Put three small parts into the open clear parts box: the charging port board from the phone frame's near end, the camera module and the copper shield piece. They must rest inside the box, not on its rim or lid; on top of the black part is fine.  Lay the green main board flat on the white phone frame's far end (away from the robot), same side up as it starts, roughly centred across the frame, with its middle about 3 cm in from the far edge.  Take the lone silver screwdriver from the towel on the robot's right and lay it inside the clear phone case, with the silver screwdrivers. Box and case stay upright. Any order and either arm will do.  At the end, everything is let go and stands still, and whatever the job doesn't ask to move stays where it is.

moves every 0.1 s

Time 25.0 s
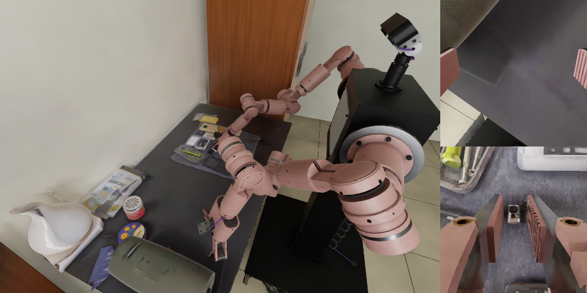C539 R487688470444581518531500595019e590630487 L490662330472595509472482594081e538629359

hold
R501500500
hold
R500500500500500500488
R500500500500500500488
R500500500500500500493
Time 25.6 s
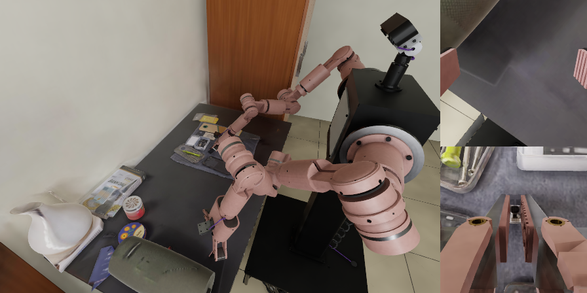C539 R487688470444581518531500595009e590630487 L490662330472595509472482594081e538629359

hold
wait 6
R500492500
R500484500
R491481507
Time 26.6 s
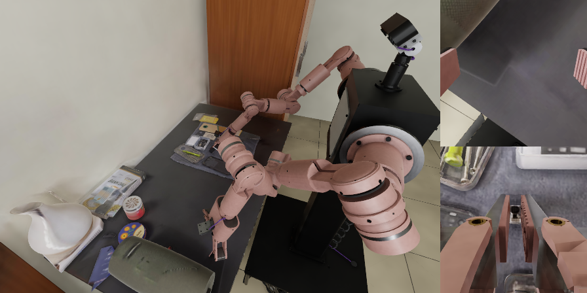C539 R487686470445581518531500595009e589628488 L490662330472595509472482594081e538629359

R481480515500498499500
R477479520
R476478521499499499500
R479481518
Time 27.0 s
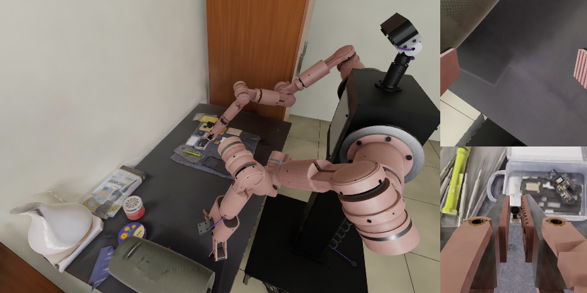C539 R478677478446582516529500596009e582621490 L490662330472595509472482594081e538629359

R481483516499499499500
R490491508
R497496502
hold
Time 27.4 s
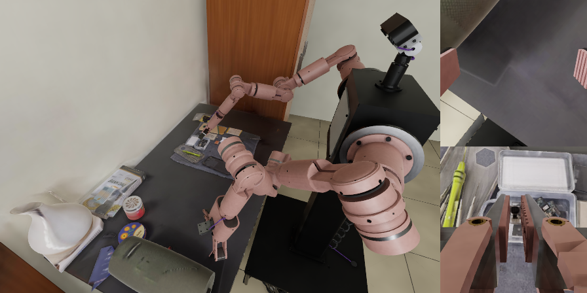C539 R474673482446583516528500596009e579615492 L490662330472595509472482594081e538629359

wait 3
R497507502e500500500
R491523504501500502500e500500501
R490535506501500503500e501501501
R494530505e501501501
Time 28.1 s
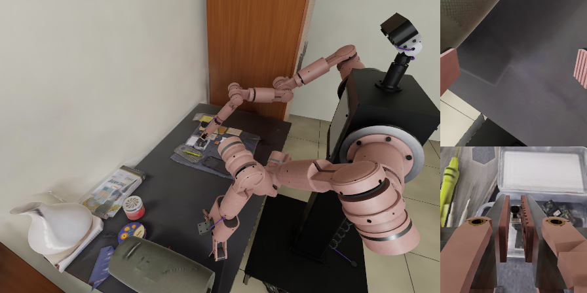C539 R470683482443581516527501596009e579615492 L490662330472595509472482594081e538629359

R499514503e500499500
R500502501
hold
hold
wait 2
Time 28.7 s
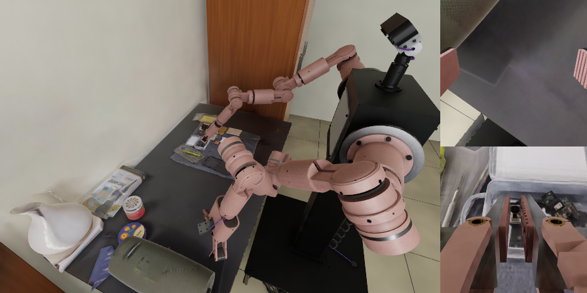C539 R471686483444581516527500596009e579616492 L490662330472595509472482594081e538629359

R500500500501499500515
R500499499501499500515
R500491500500500500511
R500483500
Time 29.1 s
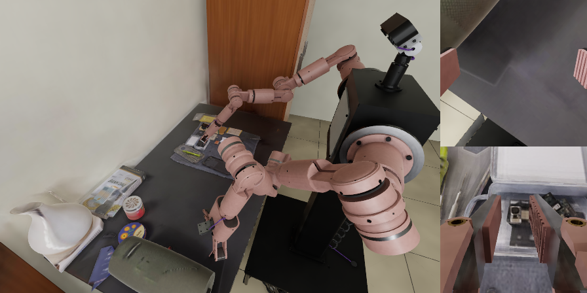C539 R471683483444581516528500596022e579614492 L490662330472595509472482594081e538629359

R513481504498501492500
R527480508495502484500
R526479508494502483500
R523481508495502483500
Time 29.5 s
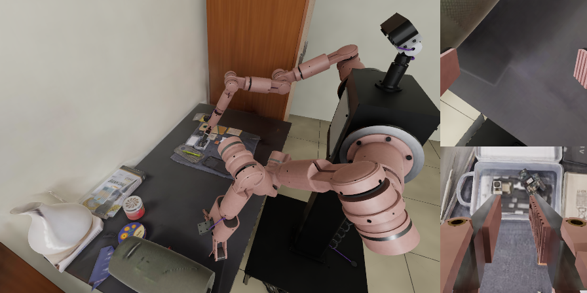C539 R481676486464593511530500595022e575604493 L490662330472595509472482594081e538629359

R512488504497501490500
R502494499
R501500500
Re501505501
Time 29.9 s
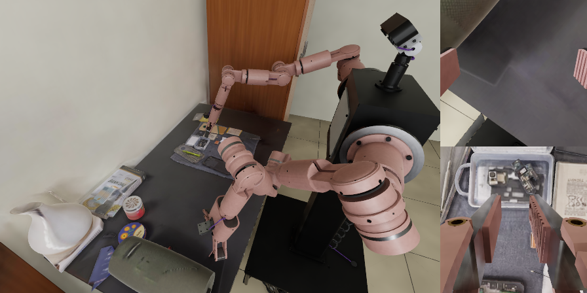C539 R482673487468594510531500595022e572595493 L490662330472595509472482594081e538629359

hold
hold
hold
hold
R506509503500500499500e502514503
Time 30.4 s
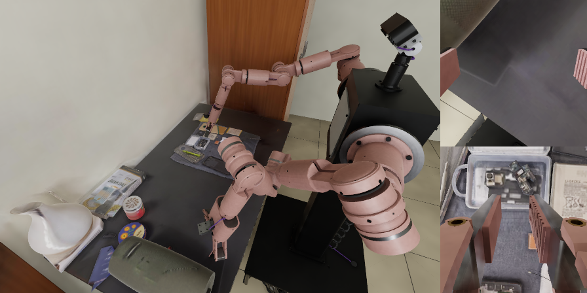C539 R483674487469594510531500595022e573597493 L490662330472595509472482594081e538629359

R521528510499501495500e508536509
R535542514497502492500e513549512
R531535512498502494500e514542511
R515517506e508520505
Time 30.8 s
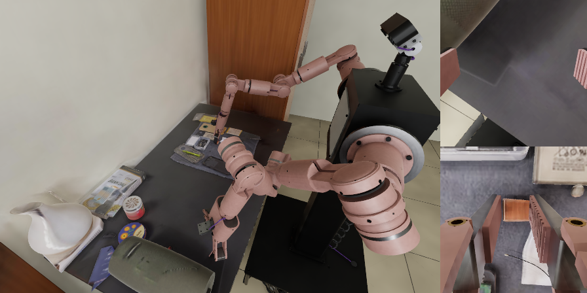C539 R494687491477597508532500595022e577612496 L490662330472595509472482594081e538629359

R504505501
hold
hold
hold
R500500501499500500516
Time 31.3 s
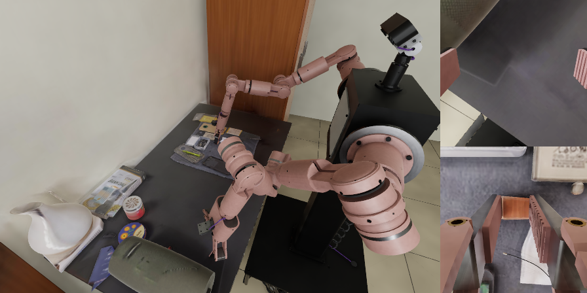C539 R494687491477597508532500595025e577613496 L490662330472595509472482594081e538629359

R499501502499500500516
R499502502500501500510
R499501502
R500501501
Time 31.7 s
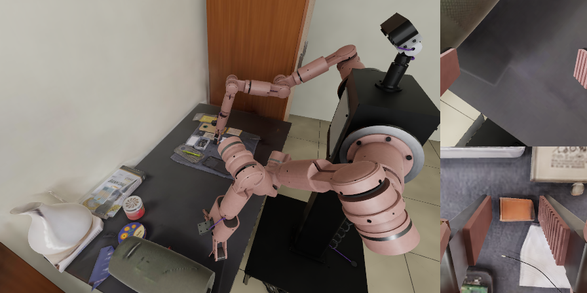C539 R494688491477597508533500595037e577613497 L490662330472595509472482594081e538629359

R500502500
hold
R500502500
R500502500
